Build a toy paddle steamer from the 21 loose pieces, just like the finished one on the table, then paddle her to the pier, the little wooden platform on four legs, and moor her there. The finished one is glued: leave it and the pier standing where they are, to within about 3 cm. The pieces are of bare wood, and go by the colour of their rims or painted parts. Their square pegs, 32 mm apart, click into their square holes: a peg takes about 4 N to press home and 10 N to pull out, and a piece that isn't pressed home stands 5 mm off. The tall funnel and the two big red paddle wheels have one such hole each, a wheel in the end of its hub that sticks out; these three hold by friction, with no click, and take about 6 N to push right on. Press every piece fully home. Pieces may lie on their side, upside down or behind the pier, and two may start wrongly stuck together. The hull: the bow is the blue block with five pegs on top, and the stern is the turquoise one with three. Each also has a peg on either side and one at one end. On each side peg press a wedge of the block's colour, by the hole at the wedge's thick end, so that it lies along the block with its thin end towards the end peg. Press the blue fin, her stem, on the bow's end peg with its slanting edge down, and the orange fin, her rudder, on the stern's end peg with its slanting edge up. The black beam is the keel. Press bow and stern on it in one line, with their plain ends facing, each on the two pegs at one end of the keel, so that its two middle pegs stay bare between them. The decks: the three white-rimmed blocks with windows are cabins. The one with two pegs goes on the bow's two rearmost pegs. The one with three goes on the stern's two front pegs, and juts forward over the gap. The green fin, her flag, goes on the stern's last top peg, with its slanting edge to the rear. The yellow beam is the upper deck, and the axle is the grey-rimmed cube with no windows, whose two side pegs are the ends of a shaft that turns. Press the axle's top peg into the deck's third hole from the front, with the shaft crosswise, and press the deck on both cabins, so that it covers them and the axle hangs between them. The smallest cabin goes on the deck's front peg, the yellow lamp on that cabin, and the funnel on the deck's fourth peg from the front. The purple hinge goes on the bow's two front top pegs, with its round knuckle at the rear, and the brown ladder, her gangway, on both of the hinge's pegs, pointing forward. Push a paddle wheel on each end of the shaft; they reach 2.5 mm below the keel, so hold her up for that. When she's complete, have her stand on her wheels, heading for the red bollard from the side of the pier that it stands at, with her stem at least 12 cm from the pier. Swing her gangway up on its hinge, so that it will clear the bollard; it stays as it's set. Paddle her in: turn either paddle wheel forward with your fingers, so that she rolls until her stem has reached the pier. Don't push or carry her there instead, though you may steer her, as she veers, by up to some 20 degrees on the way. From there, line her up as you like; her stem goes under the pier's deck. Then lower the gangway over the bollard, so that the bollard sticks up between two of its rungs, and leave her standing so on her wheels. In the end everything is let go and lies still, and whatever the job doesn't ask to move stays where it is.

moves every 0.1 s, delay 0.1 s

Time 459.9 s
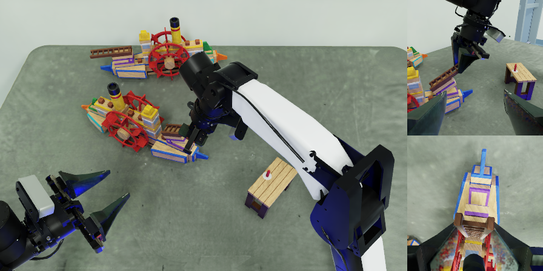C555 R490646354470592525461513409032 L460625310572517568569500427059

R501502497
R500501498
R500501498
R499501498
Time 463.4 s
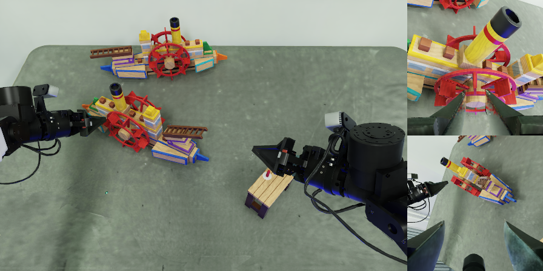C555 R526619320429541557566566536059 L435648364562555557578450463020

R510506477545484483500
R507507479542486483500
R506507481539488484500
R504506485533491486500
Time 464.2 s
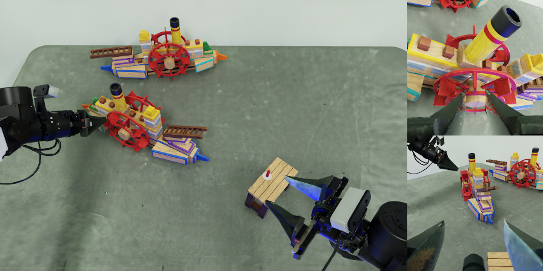C555 R531627309424520562564503577059 L436648364562554556578450463020

R499495499
R499495499
R499496499
R499496499
R499497499
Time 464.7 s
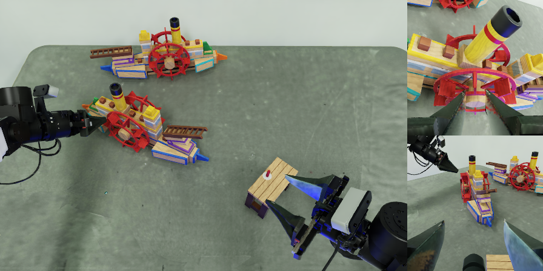C555 R531626309424519562563501578059 L436648364562554556578450463020

hold
hold
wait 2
L505504505
L510508510501500499500
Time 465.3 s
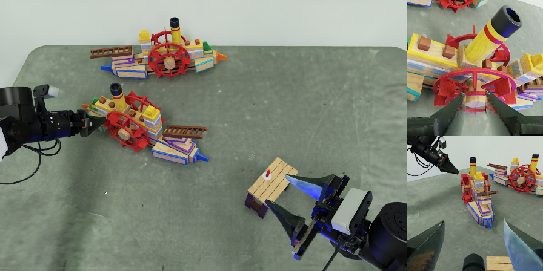C555 R530625309423518562563501578059 L436649364562554556578449463020

L512509511
L509508510
L505505506500499501479
L501503503500499501479
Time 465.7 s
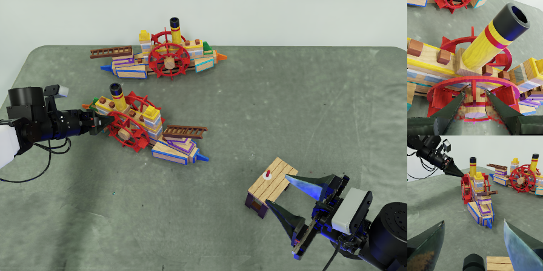C555 R530625309423518562563501578059 L440652367563553556577449462008

L499500502500499501492
hold
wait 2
L503499500502500504497
L506498498504500507497
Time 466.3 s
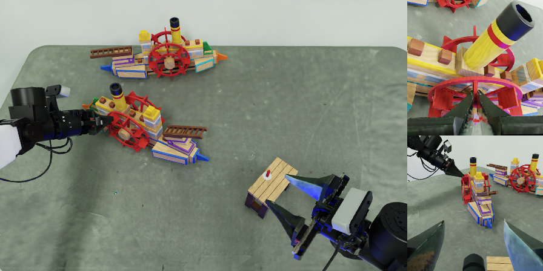C555 R530625309423518562563501578059 L440652368562554557578449463003

L515497493508500515497
L521496490511501521497
L529496486515501529497
L533496483517502533497
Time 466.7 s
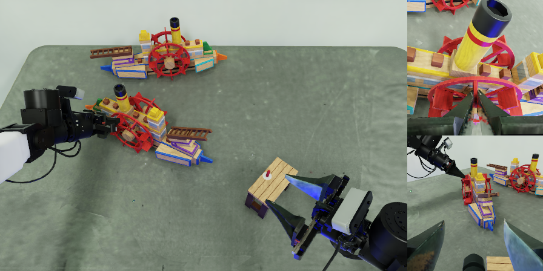C555 R530625309423518562563501578059 L447651364548560564587475458003

L536499481519502535497
L535501481519502535497
L535503481519501535497
L534505481519501536497
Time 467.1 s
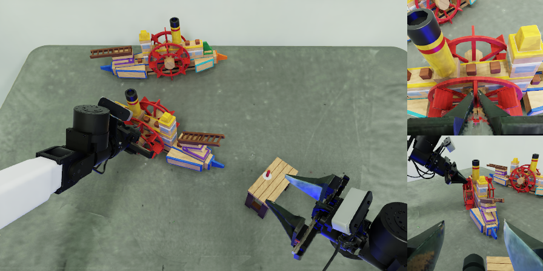C555 R530625309423518562563501578059 L461651357521559578586528456003

L528506484517501531497
L523506486514501527497
L515504491510500519497
L509503494507500513497
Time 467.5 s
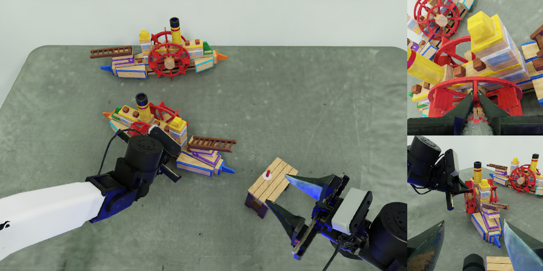C555 R530625309423518562563501578059 L470654352502549587568563463003

L503501497504500506517
L501500499502500502517
L499499500501500501513
hold
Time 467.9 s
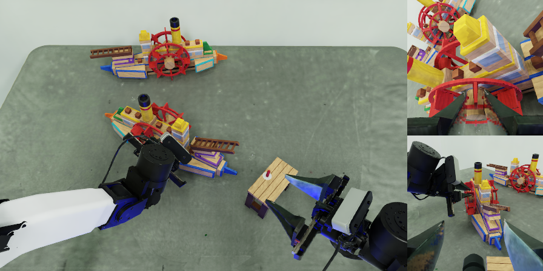C555 R530625309423518562563501578059 L472654352501546589565567465019

L498501499
L498501499
hold
hold
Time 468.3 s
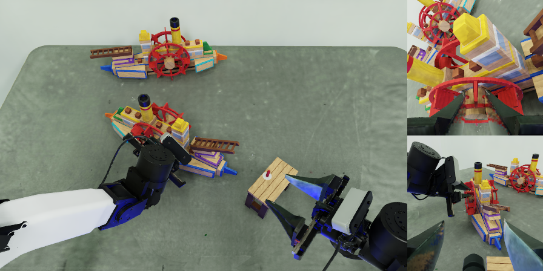C555 R530625309423518562563501578059 L471654352500546589565568465019

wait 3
L500492490
L500484480500500499500
L497478483497500494500
L492479490495500489500
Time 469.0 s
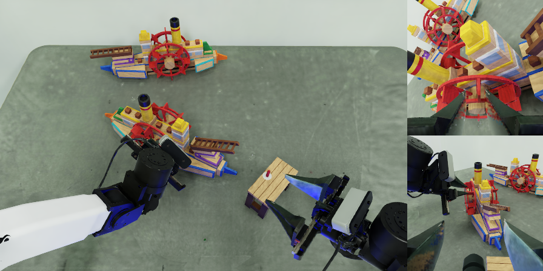C555 R530625309423518562563501578059 L471648347502545589566566465019

L488486503489500480500
L486493511484501473500
L483496511481501467500
L482495507480500465500
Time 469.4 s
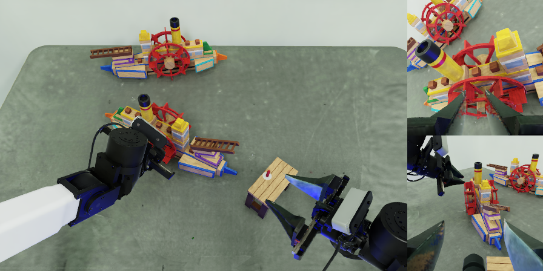C555 R530625309423518562563501578059 L464643350516555582583538458019

L487496502482500468500
L489499499483501471500
L496511500488501481500
L502519503492501489500
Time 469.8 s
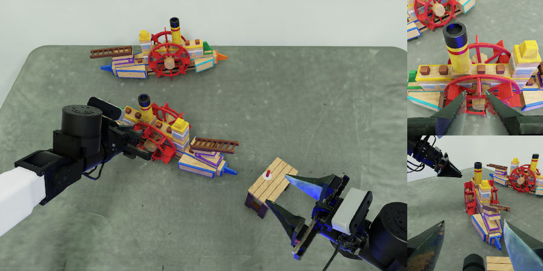C555 R530625309423518562563501578059 L459642351535561571590499456019

L505514502496501495500
L502504501498500497500
L501498501
L501498500
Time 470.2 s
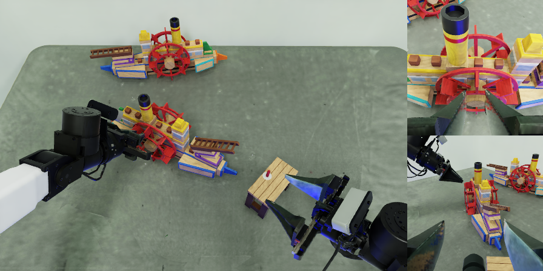C555 R530625309423518562563501578059 L460647352538562569590494456019

L501498500
hold
hold
hold
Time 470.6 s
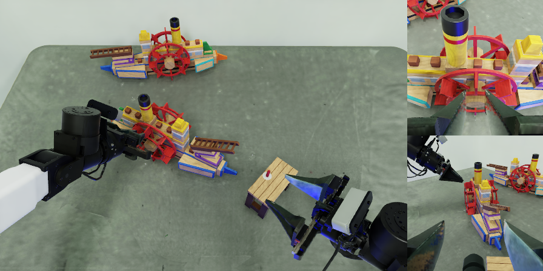C555 R530625309423518562563501578059 L460646352538562569590494456019

hold
hold
L504506506
L507511512499501501500
L508512513
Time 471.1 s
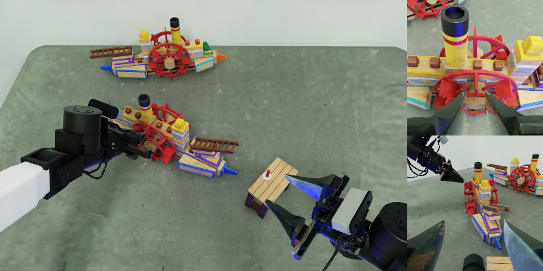C555 R530625309423518562563501578059 L461648354538563568589493456019

L507508512
L505504507502501501480
L503501503502501501480
L501500501501500501492
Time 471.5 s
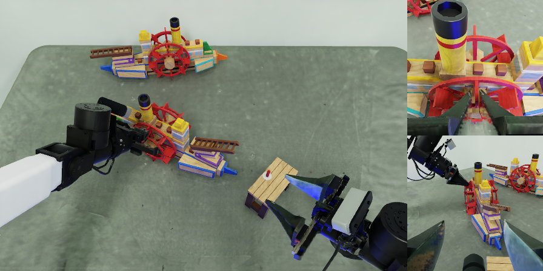C555 R530625309423518562563501578059 L463651356539563567589493455003

hold
hold
hold
L504500499502500503497
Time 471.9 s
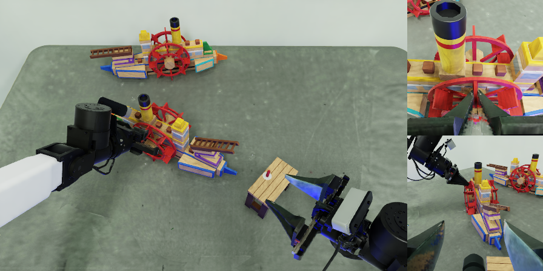C555 R530625309423518562563501578059 L463651356538563568589493456003

L507500498504500506497
L515500493508501514497
L521501488511501521497
L528503484515501528497
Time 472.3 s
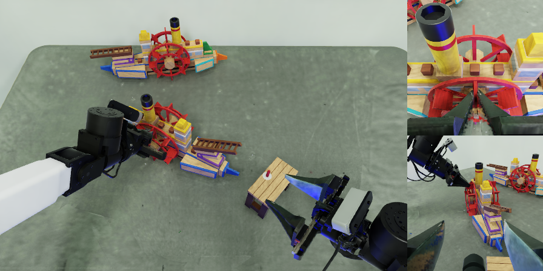C555 R530625309423518562563501578059 L468651354528562573589512455003

L532505482517501533497
L534507481519501535497
L533509482519501535497
L531511483519501535497
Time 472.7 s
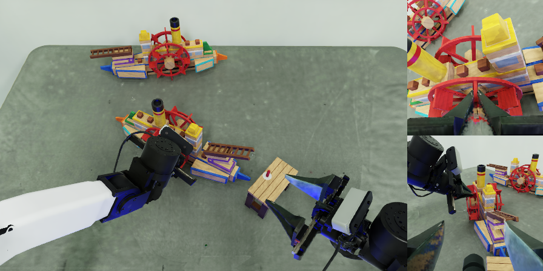C555 R530625309423518562563501578059 L481653348504550586571559462003

L530512483519501535497
L525511486516501531497
L521510488514500527497
L514507492510500519497
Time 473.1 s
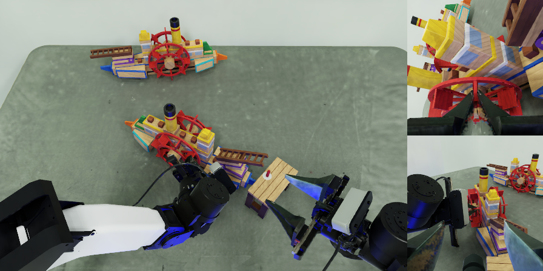C555 R530625309423518562563501578059 L490658342488529595540589478003

L509504495507501513497
L504501498503501506517
L502499499501500502517
L500499500500500500513
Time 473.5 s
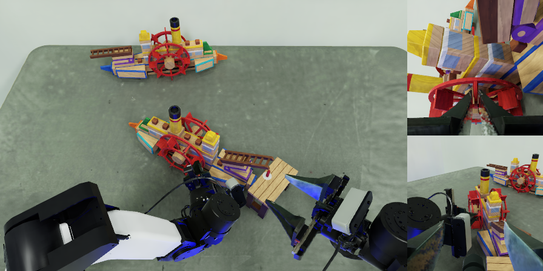C555 R530625309423518562563501578059 L493659341486522597529594483017

hold
L498501500
L498501500
hold
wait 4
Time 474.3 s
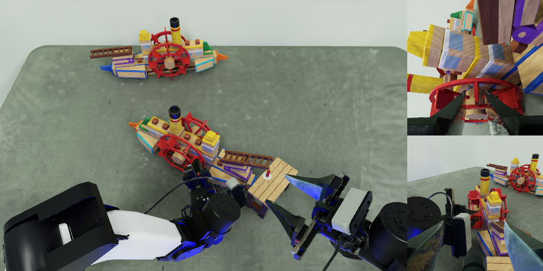C555 R530625309423518562563501578059 L493659341486522596529594483019

hold
R500499504491502503500 L502493488
R500497508482504507500 L504485476
R500497512471508512500 L502470479500501495519
R500499514465510514500 L496461490498502492518
R499501516461513515500 L485461507494505483532
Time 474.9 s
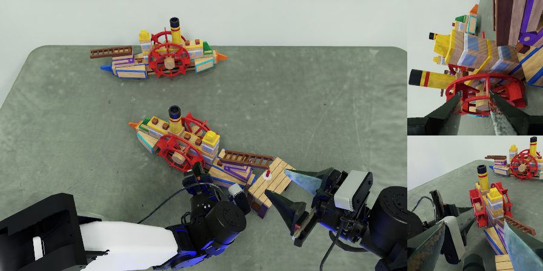C555 R530623313425528561567530569059 L493648335488523597534592482036

R499502516459515515500 L480467517489510477523
R499503516459517515495 L475473516486514472513
R499504515459518515495 L474476510485516469500
R499506515460520514493 L477476497486519467500
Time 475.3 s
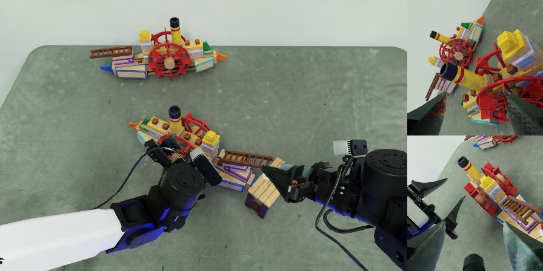C555 R529622319430544556567568530055 L482635341511536592559572464059

R500507514460521513495 L478474487487519467500
R500508514461523511500 L480473474489520468500
R499509514461524510500 L481473466490521469500
R500511513462526509500 L485474455491522471500
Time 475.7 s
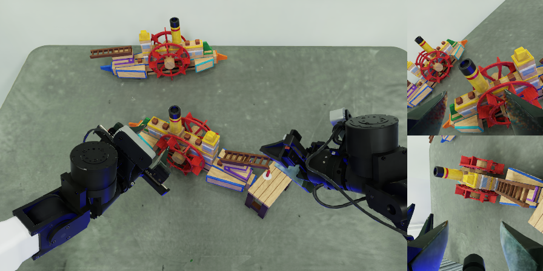C555 R528623325437561548557578477051 L472624334546535582572538443059

R500512512462527508500 L487474448492523473500
R500513512463529506500 L490479441493523476500
R500514511464530504500 L492483437493523478500
R501516509465532503500 L497499447494520484500
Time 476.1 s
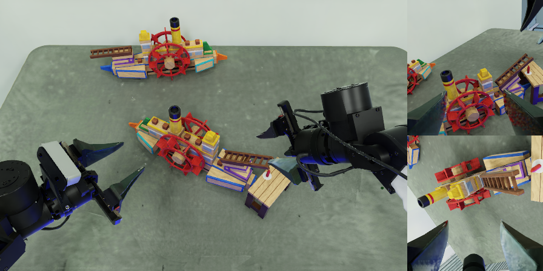C555 R526626330446575538535561429051 L466615313574520564563511423059

R502517508465533501500 L500513458494516488500
R502518507466534499500 L501525475495509494500
R502520506467535498500 L502526487497505497500
R503521504468536496500 L502515496
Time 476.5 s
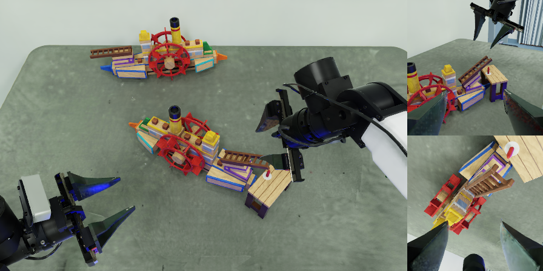C555 R525630334458587524500527404051 L466624303584517552553499415059

R504521503469536494500 L501502498
R504521501473534492500 L501495498503501500500
R505521499476531491500 L501496498
R504521497482524492500 L501497499
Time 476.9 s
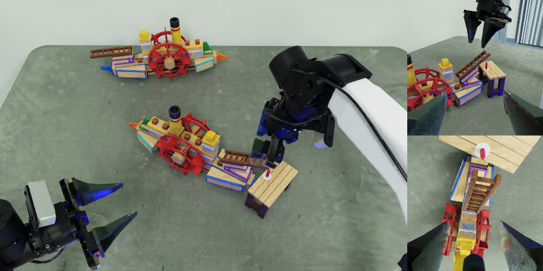C555 R524635337471595510462498408051 L466625303584516552553498415059

R503523496486517493500 L500497499
R503516496492509495500 L500497499
R503509496495504497500 L501498499
R503505496497502498500
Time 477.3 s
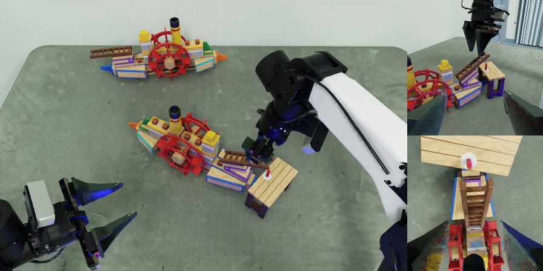C555 R524640337476597505449491414051 L466625302584516551552499415059

R503505496497501498500
R503505497497501498500
R503504497497501498500
R503504497498501498500
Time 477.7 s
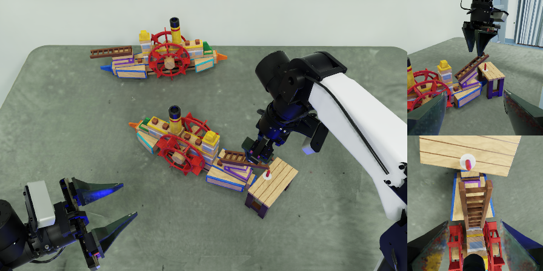C555 R524640337476597504449491415051 L466625302584516551552499414059

R502503498
R501501499
hold
hold
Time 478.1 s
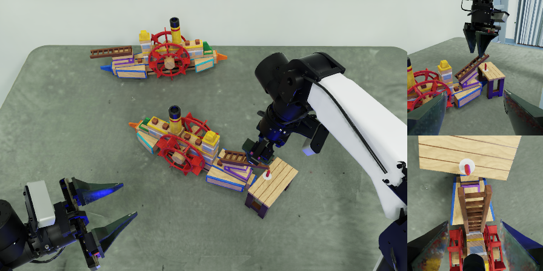C555 R525641336478597503448491415051 L466625302584516551552499415059

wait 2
R498507500
R496514501500500502500
R495517502
R494515503
R494511503
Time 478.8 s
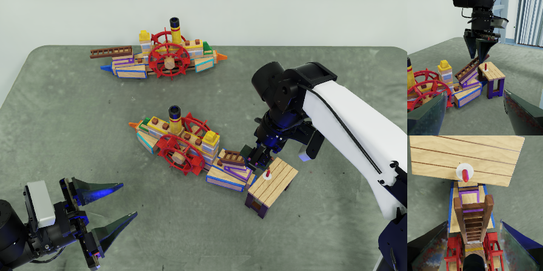C555 R524647336478598502448490415051 L466625302584516551552499415059

R494509502
R495505502501500501460
R497501502501500501460
R498499502501500501463
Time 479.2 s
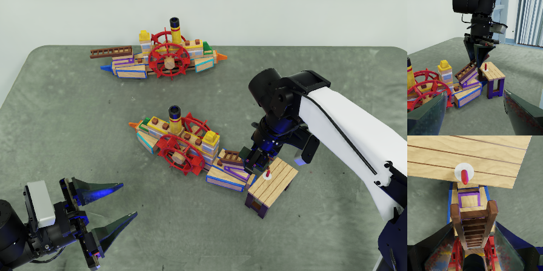C555 R523650336478597502448490415035 L466625302584516551552499415059

R498499501501500501469
R498499501501500501469
R499499501500500501469
R499500501
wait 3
R500500500501500501490
R502500500
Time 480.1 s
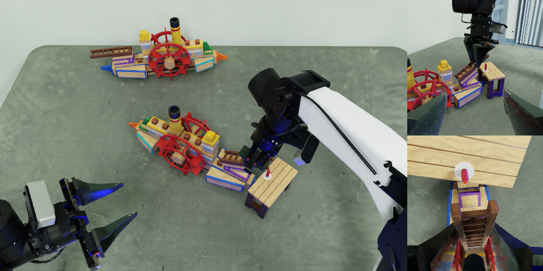C555 R523650336477597503448490415032 L466625302584516551552499415059

R504502499503499505490
R505503499504499507490
R506503499504498508490
R507503499504498507490
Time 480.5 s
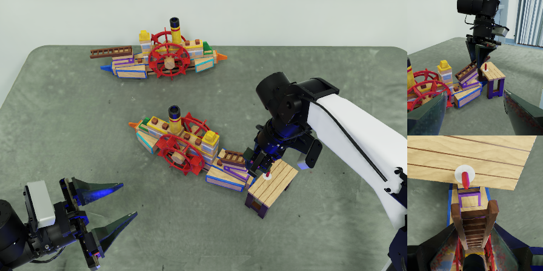C555 R524651336470595506449489414032 L466625302584516551552499415059

R506502499504499505490
R505501498503499503490
R503501499502499503490
R502502500503500505490
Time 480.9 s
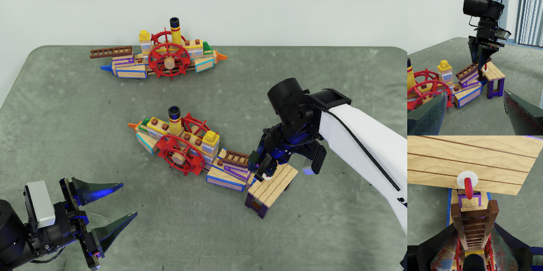C555 R525652336463593509451489413032 L466625302584516551552499415059

R501502500503500505490
R501502500503500506490
R500501500502500504490
hold
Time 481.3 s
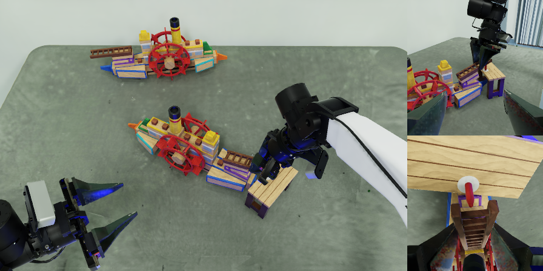C555 R526653335458590512451489413032 L466625302584516551552499415059

hold
hold
hold
R500500501501500501490
R500500501502499501490
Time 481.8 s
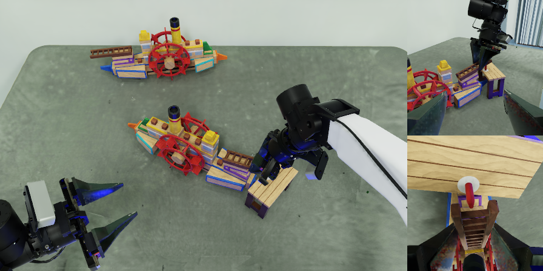C555 R526653335457590512452489413032 L466625302584516551552499415059

R500502501503499504490
R500503501504500506490
R499504502505500509490
R498505502506499510490
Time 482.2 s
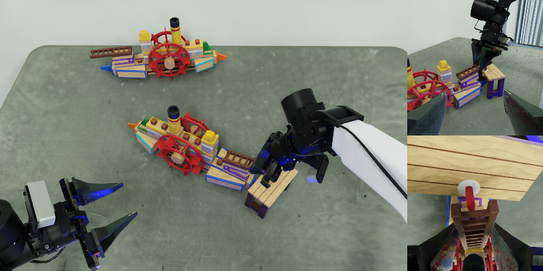C555 R526654335452587515452489413032 L466625302584516551552499415059

R497506503506499511490
R497506503506499511490
R498505502506499510490
R499504501505500508490
